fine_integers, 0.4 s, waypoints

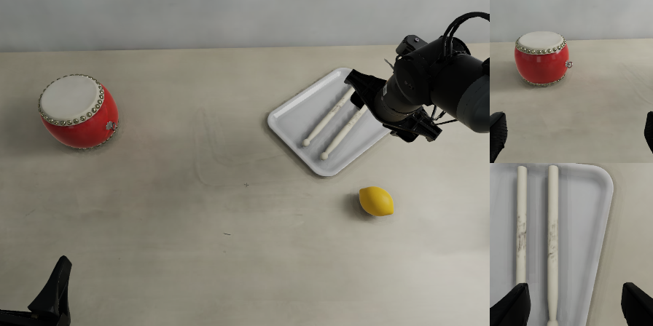R 442 -233 127, 38 -12 -92, -62 -77 -16, 69. L 174 287 177, 96 -8 -28, -7 -100 3, 100. Camera 81 7 620, 47 0 -88, 0 -100 0
44195,-23323,12737,-28583,10676,-6398,6882,17388,28747,17706,24598,-640,18449,10000

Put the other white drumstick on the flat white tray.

43108,-23031,12955,-28598,10578,-6306,6992,17389,28743,17710,24595,-638,18447,10000
